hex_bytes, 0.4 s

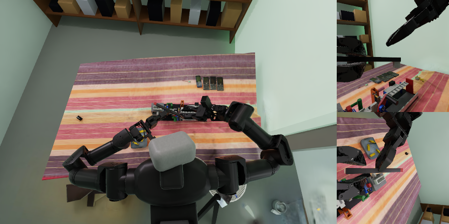R 70 961 294, -79 57 21, 38 19 91, 25. L -11 996 313, 78 23 59, -21 97 -11, 12. Camera 1286, -1 96 30, 100 2 0

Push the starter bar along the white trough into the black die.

7907FC73380D7EE750B8C7E38197D177281974CFFF
